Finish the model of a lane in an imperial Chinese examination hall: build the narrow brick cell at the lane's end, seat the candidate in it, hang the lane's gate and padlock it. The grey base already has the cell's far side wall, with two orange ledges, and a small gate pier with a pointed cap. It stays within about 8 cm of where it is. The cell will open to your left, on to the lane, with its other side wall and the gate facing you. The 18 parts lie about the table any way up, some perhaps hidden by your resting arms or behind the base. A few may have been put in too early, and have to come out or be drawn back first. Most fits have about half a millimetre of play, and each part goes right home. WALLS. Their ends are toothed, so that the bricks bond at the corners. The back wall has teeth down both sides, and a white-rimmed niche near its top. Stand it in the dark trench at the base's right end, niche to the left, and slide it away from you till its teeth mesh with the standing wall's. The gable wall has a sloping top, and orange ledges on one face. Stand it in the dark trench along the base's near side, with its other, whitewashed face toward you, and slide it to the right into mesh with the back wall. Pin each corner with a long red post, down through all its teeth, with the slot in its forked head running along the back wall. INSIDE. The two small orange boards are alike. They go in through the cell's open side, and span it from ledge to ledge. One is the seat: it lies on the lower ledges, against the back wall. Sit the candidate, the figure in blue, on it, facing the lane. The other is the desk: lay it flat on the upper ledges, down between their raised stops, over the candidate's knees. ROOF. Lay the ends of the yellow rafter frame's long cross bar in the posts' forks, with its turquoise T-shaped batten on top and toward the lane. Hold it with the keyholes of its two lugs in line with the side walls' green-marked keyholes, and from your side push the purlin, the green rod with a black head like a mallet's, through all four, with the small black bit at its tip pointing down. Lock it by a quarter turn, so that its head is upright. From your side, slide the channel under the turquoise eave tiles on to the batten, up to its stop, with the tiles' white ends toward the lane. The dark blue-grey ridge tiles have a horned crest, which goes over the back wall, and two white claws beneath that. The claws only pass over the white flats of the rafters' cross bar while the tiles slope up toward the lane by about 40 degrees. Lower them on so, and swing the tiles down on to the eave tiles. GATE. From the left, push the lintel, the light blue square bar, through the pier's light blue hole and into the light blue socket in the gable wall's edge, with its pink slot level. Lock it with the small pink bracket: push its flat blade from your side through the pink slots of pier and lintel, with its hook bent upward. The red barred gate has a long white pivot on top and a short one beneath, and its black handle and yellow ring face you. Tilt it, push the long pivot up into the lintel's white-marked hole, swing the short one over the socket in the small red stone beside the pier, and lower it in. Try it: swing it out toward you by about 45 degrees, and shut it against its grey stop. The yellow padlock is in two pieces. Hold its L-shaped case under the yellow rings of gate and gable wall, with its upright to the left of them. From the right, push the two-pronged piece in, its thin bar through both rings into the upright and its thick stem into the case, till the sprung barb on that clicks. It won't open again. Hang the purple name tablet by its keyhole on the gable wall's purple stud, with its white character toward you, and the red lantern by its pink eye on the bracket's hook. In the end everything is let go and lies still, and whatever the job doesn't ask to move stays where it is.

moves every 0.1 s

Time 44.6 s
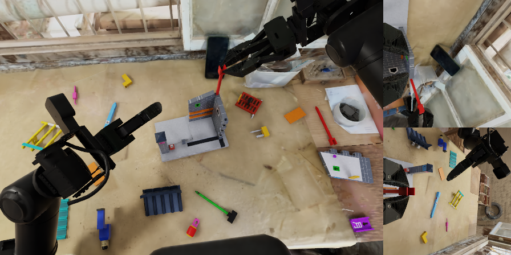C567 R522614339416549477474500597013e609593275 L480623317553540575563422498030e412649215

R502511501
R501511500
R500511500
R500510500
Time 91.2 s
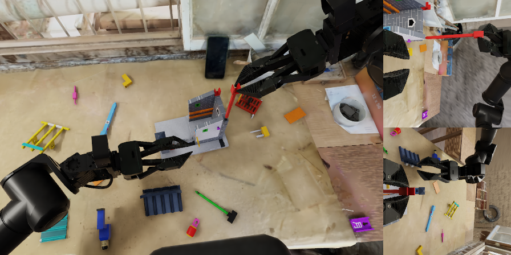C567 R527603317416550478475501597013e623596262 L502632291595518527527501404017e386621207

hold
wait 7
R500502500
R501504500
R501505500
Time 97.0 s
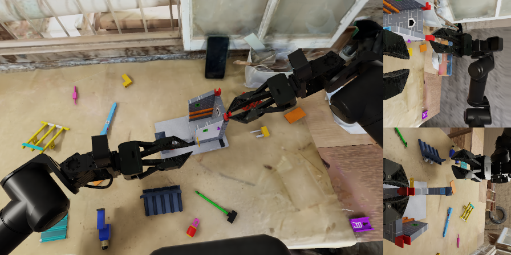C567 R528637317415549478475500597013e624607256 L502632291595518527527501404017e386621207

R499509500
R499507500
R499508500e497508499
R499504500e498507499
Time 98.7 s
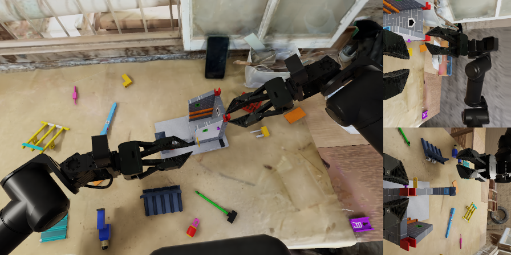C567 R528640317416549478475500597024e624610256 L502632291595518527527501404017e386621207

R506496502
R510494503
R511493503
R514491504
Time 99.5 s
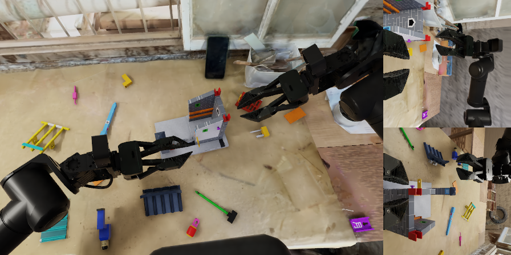C567 R535635319415549478475500597024e625607255 L502632291595518527527501404017e386621207

R503498501
hold
hold
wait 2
L495500498501501501539
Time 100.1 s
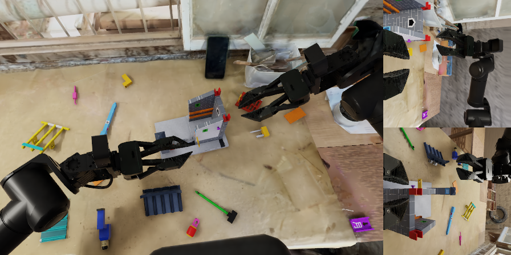C567 R536635319415549478475500597024e626607255 L501632291595518527527501404021e386620207

L491499497502502501539
L477502496505504503531
L467505495507506505513
L452512497508509510500
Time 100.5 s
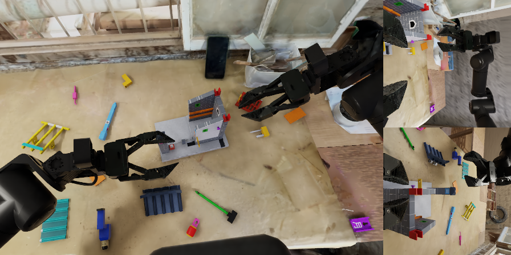C567 R536635319415549478475500597024e626607255 L492632289596520520518511402055e382611204

L443516497509511515500
L437520500510511521500
L438522499510512525500e497483497
L438523500509513527500e499494499
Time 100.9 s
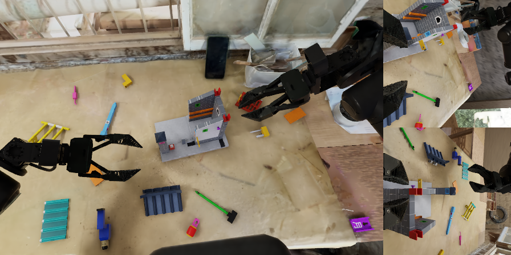C567 R536635319415549478475500597024e626607255 L467640287588548506493526404056e379599203

L439521501509513529500
L441522500509514530500
L442523498508515530500
L444529495505516529500
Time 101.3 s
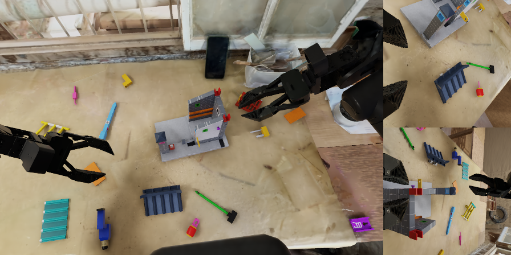C567 R536635319415549478475500597024e626607255 L443651285560580497460526412056e379592206

L448531494503517527500
L456535493499517524500
L464535494497517520500
L474532494496515516500
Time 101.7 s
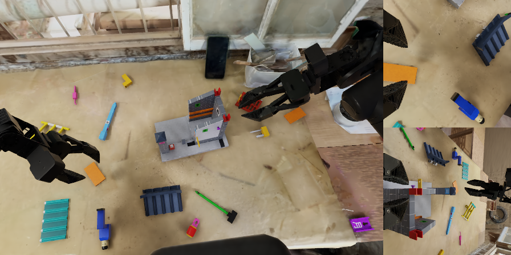C567 R536635319415549478475500597024e626607255 L427664284530595487434511425056e380577217

L484528495496513513500
L493519497497509508500
L498512497498506505500
L499506499499503502500
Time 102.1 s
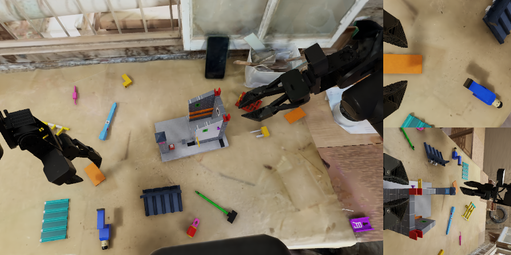C567 R536635319415549478475500597024e626607255 L423670282518597481426501433056e383571226

hold
hold
hold
hold
L502506498
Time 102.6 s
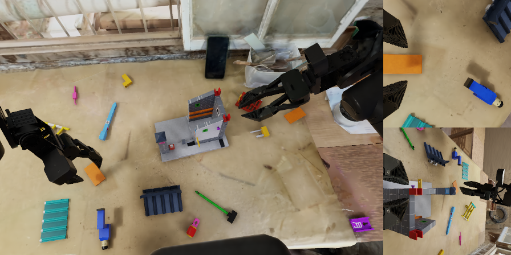C567 R536635319415549478475500597024e626607255 L424671283518597481425501434056e384571227

L502511497
L502516495
L502517495499499500500
L503516495
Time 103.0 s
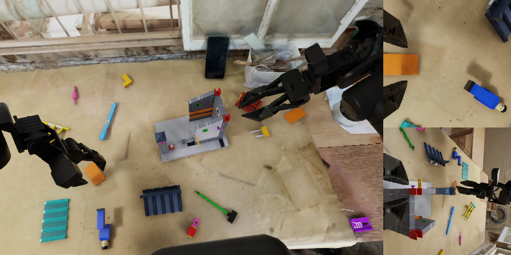C567 R536635319415549478475500597024e626607255 L425677281518596481426501433056e384572228

L502514496
L502510497
L501507498
L500504499500500501469
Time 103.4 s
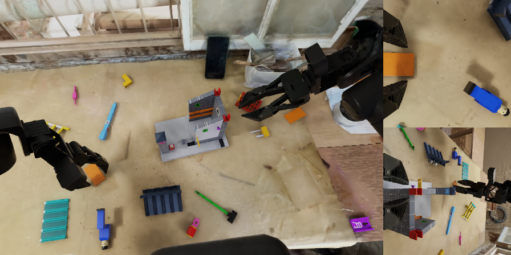C567 R536635319415549478475500597024e626607255 L425680280518596481426500433053e384573229

L500501500500500501469
L500500500500500500475
L500501499500500500488
L499501499500500500487
L499501499500500500487
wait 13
L499496499
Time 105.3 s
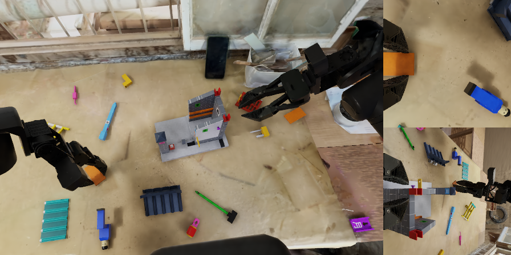C567 R536635319415549478475500597024e626607255 L425680281518597481426500433038e384572229

L499490499
L500482503501501500490
L500477508503501501490
L503474522510504503490
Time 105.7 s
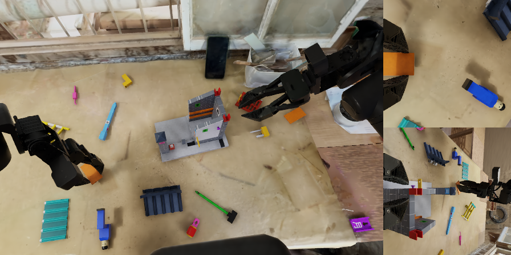C567 R536635319415549478475500597024e626607255 L425674282515597483425501434038e384571227

L506473535516506505490
L524472543518505504490
L539472545518503503490
L550479543512503504490
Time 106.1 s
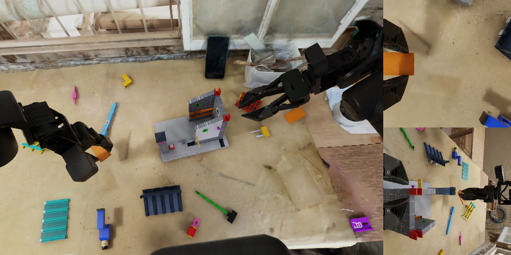C567 R536635319415549478475500597024e626607255 L435664299509599505422511438038e387565230

L555487539506502504490
L557495537501505505490
L557498538498508505490
L560501534495510503490
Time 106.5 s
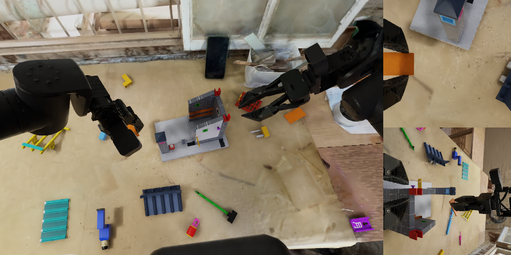C567 R536635319415549478475500597024e626607255 L457661314504600506417506444038e405557252

L564503528492512502490
L564505516490512500490
L564505506489512498490
L555505497489510497490
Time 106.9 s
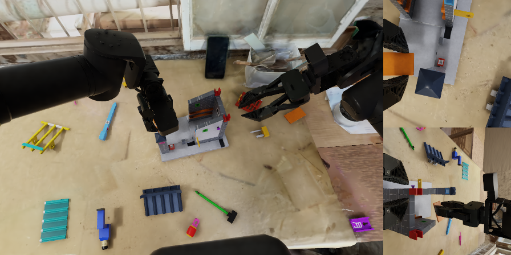C567 R536635319415549478475500597024e626607255 L481663319504599490409499458038e426562269

L548505492489508496490
L536503491491506496490
L529503492493504496490
L520501494495503497490e508517506
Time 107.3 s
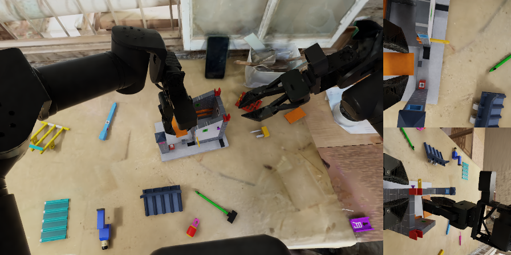C567 R536635319415549478475500597024e626607255 L494664316507597478406499465038e435570275

L515500495497502498490e504516504
L510499497
L505499499
hold
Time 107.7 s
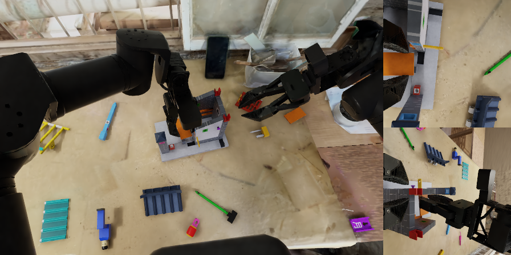C567 R536635319415549478475500597024e626607255 L497665315508597476406500467038e436573276

hold
L501498500
L501498500
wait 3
L503500501
L505500502
L505500501
L503501500
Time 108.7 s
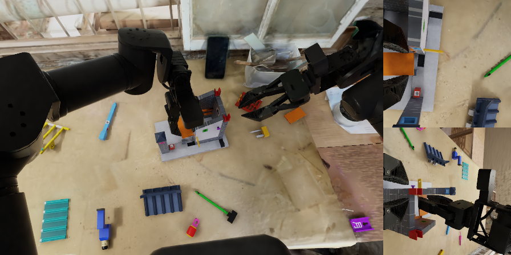C567 R536635319415549478475500597024e626607255 L498664316509597476406500466038e437573276

hold
hold
L503500500501500501490
L506500501
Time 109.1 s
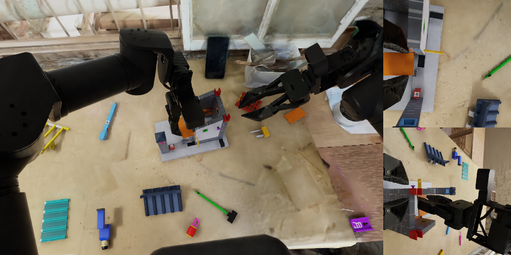C567 R536635319415549478475500597024e626607255 L499664316508597477406500466038e437573276

L505500501
L502500501
hold
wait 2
L501500498
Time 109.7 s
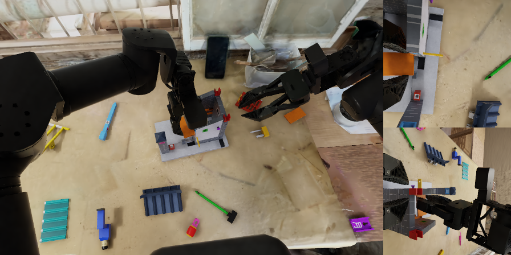C567 R536635319415549478475500597024e626607255 L499664316508597477406500466038e438573276

L501500497
L501500498
hold
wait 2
L500500500500503499490
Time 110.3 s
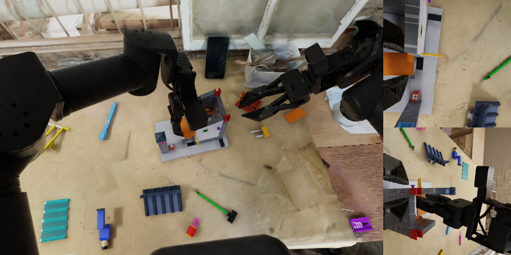C567 R536635319415549478475500597024e626607255 L500664315508597477406500467038e438573276

L500500500500505499490
L501500500500503500490
hold
hold
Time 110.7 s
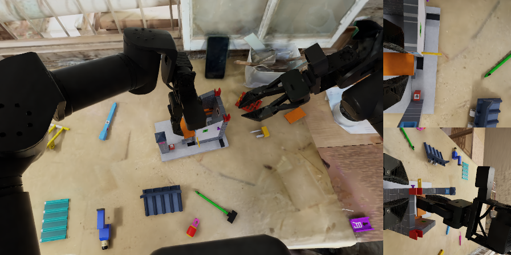C567 R536635319415549478475500597024e626607255 L500664316507597477405500470038e439574276

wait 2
L501500501500503500490
L501500501500506500490
L501500501500504500490
L500500500
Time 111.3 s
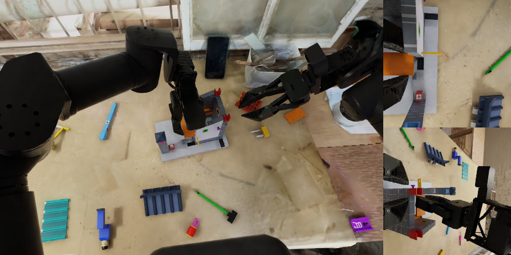C567 R536635319415549478475500597024e626607255 L500664316506597477403500475038e440575277

hold
hold
L501500501
L502500502
L502500501
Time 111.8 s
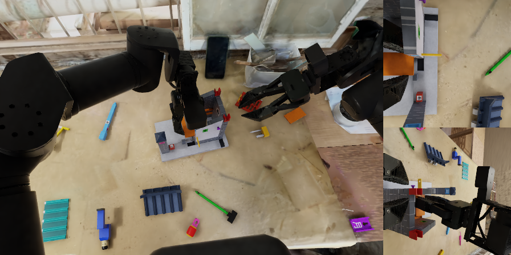C567 R536635319415549478475500597024e626607255 L501664316506597477403500475038e441575277

hold
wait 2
L503500501
L506501502
L508501502
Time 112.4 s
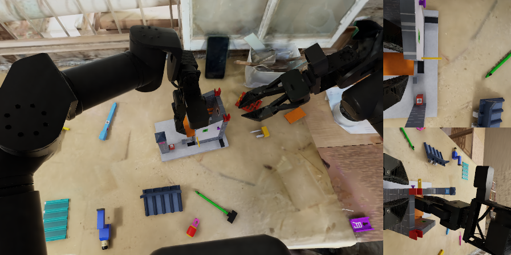C567 R536635319415549478475500597024e626607255 L502664317506597477403500475038e442576277

L509501502
L509500503e503511502
L509500503e502513502
L512501502
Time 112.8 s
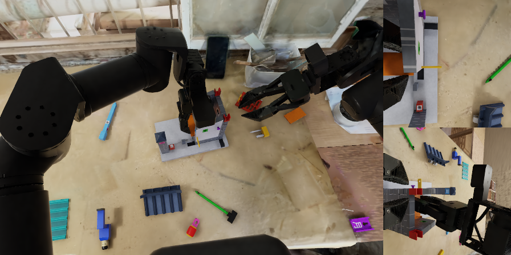C567 R536635319415549478475500597024e626607255 L506664318506597477403500475038e445579278

L510501503
L509501502
L508500502
L505502502e499510501
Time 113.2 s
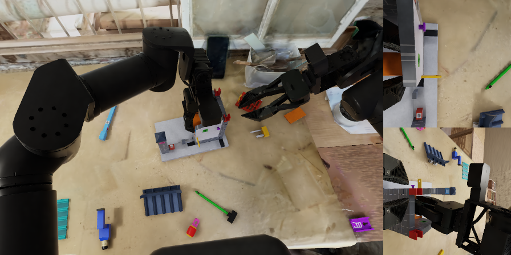C567 R536635319415549478475500597024e626607255 L509665318505597477403500476038e448581279

L502503501e496511500
L502504500
L500503500
L500503500
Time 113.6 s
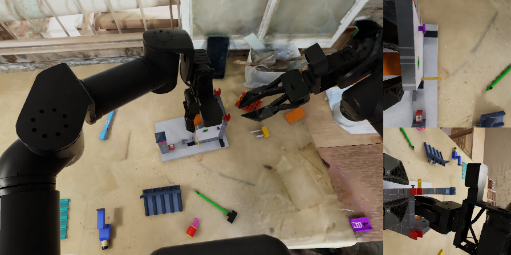C567 R536635319415549478475500597024e626607255 L510666319506597477403500475038e447583279

L500502501
hold
hold
hold
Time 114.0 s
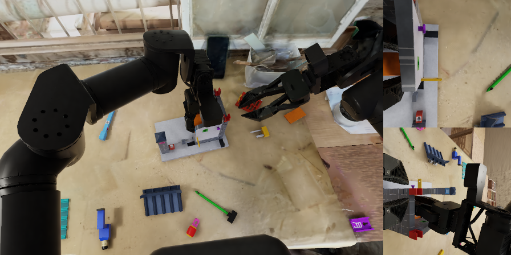C567 R536635319415549478475500597024e626607255 L510666319506597477403500475038e448584279

hold
L499500500501500500514
L499500500501500500513
L499500500500500500510
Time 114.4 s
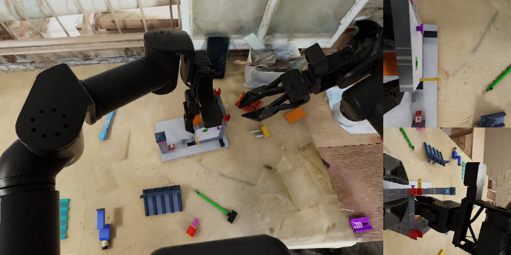C567 R536635319415549478475500597024e626607255 L510666319506597477403500475047e447583279

L499500501500500500505
hold
hold
hold
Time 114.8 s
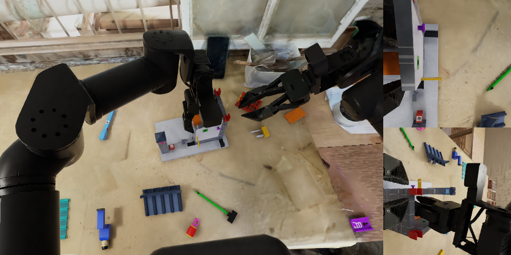C567 R536635319415549478475500597024e626607255 L510666319506597477403500475050e447583279

L500497501
L500493502
L499489503
L500486504
L500482505
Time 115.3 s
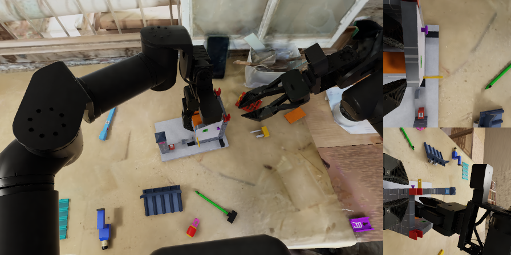C567 R536635319415549478475500597024e626607255 L509662319506597477403500475050e447582279

L500479506e498498500
L501483506e498500500
L502489504
L499495502
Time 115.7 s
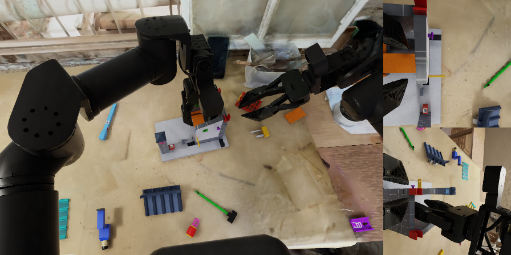C567 R536635319415549478475500597024e626607255 L509657321506597477403500475050e447582279

L500497500
hold
hold
hold
hold
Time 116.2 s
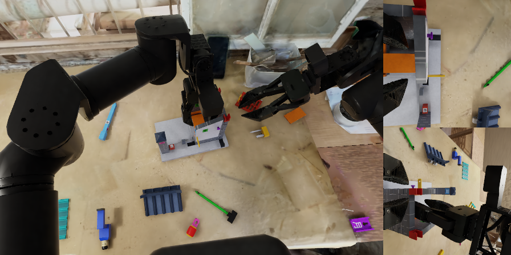C567 R536635319415549478475500597024e626607255 L509657321506597477403500476050e447582279

hold
hold
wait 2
L495498500500500501485
L490495500499500502485
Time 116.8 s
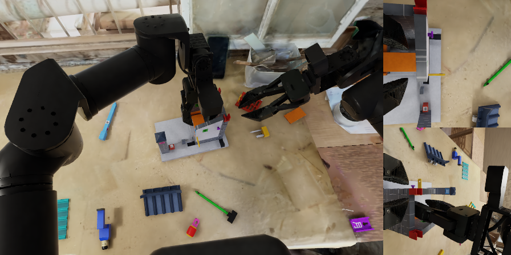C567 R536635319415549478475500597024e626607255 L508656321505597477403499476044e446581278

L478487500499501503488
L468481499499502503495
L459476497498501503500
L454475493497501504500
